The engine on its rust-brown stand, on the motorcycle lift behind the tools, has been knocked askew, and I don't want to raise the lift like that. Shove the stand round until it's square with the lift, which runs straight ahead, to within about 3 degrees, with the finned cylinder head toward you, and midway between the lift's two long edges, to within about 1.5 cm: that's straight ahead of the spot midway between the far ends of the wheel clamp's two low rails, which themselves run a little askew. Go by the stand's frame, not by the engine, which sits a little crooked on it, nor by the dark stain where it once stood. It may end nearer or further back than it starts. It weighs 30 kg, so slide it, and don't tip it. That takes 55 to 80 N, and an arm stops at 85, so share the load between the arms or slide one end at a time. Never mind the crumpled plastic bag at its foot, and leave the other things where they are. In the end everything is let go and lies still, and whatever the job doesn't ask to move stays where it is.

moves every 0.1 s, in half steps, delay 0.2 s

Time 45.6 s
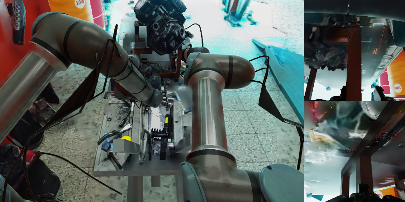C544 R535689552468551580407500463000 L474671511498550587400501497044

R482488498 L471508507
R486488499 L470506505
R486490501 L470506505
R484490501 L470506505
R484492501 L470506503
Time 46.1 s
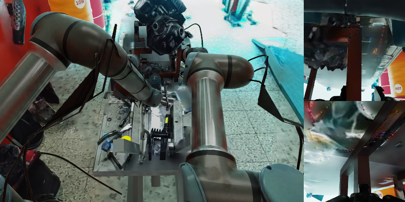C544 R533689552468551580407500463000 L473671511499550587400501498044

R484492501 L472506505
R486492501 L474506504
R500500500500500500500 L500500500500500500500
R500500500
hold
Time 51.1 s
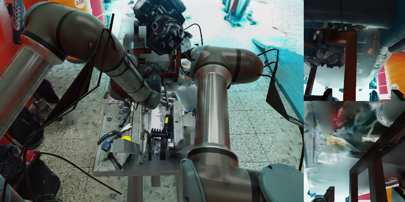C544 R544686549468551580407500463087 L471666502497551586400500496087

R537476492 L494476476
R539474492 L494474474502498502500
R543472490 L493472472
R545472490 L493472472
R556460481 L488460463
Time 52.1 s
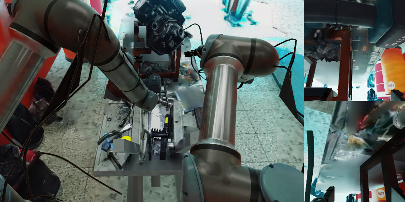C544 R559677543467551580407500462087 L467657492495550586400499495087

R585418444 L478426434
R585418444 L478428434
R564436456 L483444449
R545454470 L489460465
R527472483 L494476480
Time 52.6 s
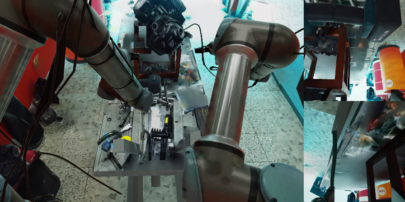C544 R570667536467551580407500462087 L464647484495550586400499495087

R513482493 L497486490
R508488497 L500492496
R504492500
R502496500
L502504504
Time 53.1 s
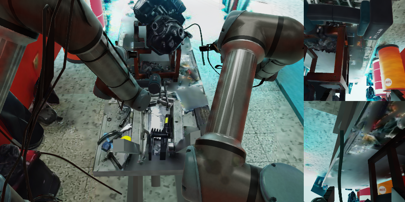C544 R574663533467551580407500462087 L462643480495550587400500495087

L502504504
L502504504
L500506502
L500504500
hold
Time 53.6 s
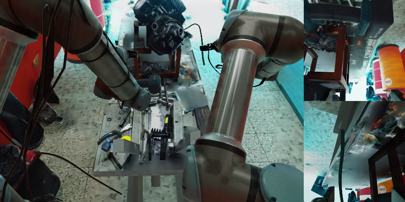C544 R575662533467551580407500462087 L463643480495550587400500495087

hold
hold
R498504500
hold
hold
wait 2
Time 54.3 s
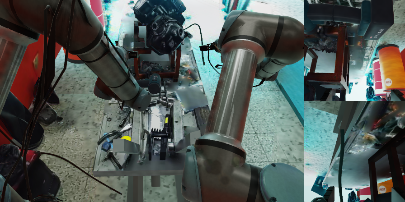C544 R574663533467551580407500462087 L463644480495550587400500495087

hold
hold
hold
hold
hold
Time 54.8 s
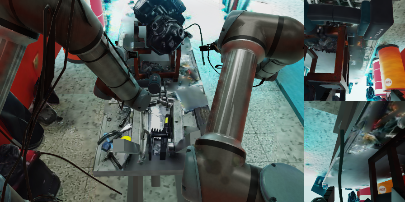C544 R574663533467551580407500462087 L463643480495550587400500495087

hold
hold
hold
hold
hold
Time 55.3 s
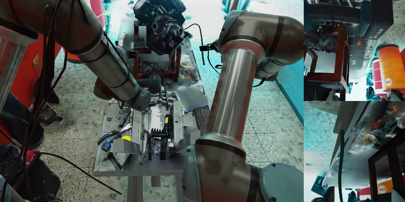C544 R574663533467551580407500462087 L463643480495550587400500495087

hold
hold
hold
hold
hold
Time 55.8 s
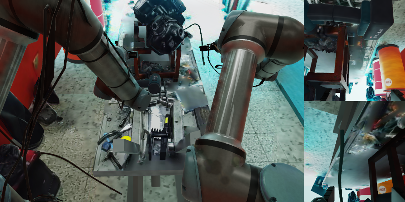C544 R574663533467551580407500462087 L463643480495550587400500495087

done
